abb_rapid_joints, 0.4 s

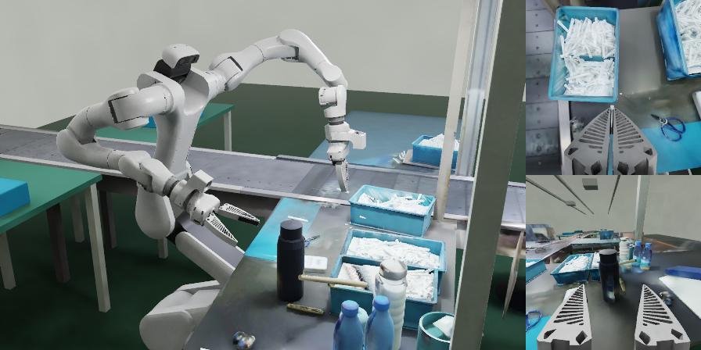R joints -143 5 8 -166 6 -25 8, 214 -248 177, 93 3 -37, 1 -100 -4, 119. L joints -67 62 151 -112 -156 41 47, 321 299 136, 17 1 -99, 2 -100 -1, 3. Base. Camera 849 -1391 824, -42 84 -34, 89 45 0
T_ROB_R: MoveAbsJ [-143.1,4.7,7.8,-166.4,5.7,-25.0,7.7], vmax, fine, tool0;
T_ROB_R: g_MoveTo 118.6;
T_ROB_L: MoveAbsJ [-67.2,61.5,151.4,-111.7,-155.6,41.0,47.4], vmax, fine, tool0;
T_ROB_L: g_MoveTo 2.9;
Set_base [0.0,0.0,0.0];

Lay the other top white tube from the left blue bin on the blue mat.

T_ROB_L: MoveAbsJ [-72.7,63.9,157.2,-125.6,-155.8,32.1,51.2], vmax, fine, tool0;
T_ROB_L: g_MoveTo 0.0;
